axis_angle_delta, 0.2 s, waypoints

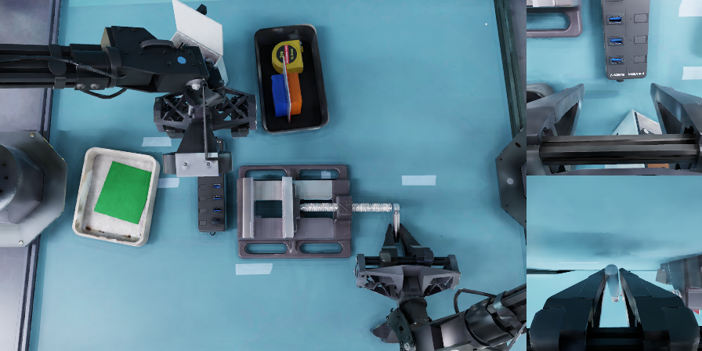R -82 -196 24, 83 -2 -56, 2 100 -1, 10. L 84 109 72, -9 0 -100, 0 100 0, 63. Camera -152 4 806, 22 3 -98, 0 -100 -3

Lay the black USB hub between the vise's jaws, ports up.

right gripper: 0.0
left position: -0.5 0.7 -1.0; rotation: 0.66 0.14 0.74 1.1; gripper: 6.4
